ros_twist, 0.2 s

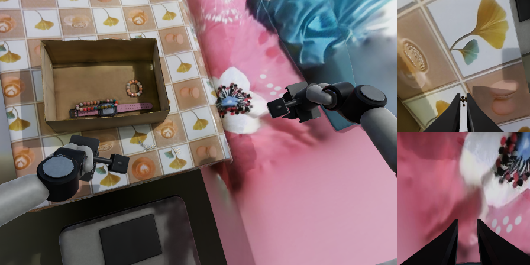R 349 -483 175, 0 1 -100, 100 7 0, 21. L 346 73 48, 0 0 -100, -92 39 0, 6. Camera 213 5 798, 19 -32 -93, -26 -93 27

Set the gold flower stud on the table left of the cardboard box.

right_twist: {linear: {x: 0.000, y: 0.000, z: 0.000}, angular: {x: 0.00, y: 0.00, z: 0.00}}
right_gripper: {position: 0.021}
left_twist: {linear: {x: 0.004, y: 0.104, z: -0.014}, angular: {x: 0.01, y: 0.00, z: 0.09}}
left_gripper: {position: 0.001}
